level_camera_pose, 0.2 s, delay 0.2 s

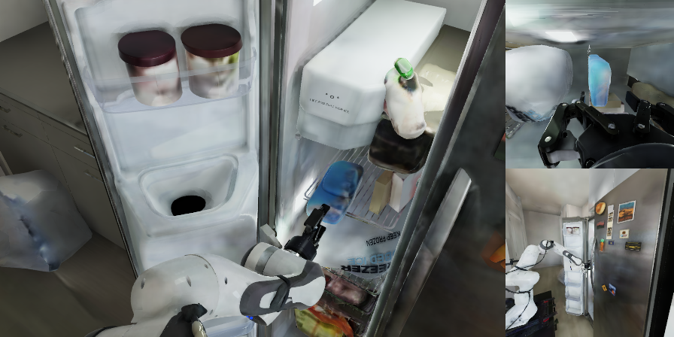R 193 876 748, 55 0 83, 0 -100 0, 82. Camera 905, 0 68 73, 100 0 0
R548719437555500583500400500082

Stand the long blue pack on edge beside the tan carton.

R549720443555500583500400500082
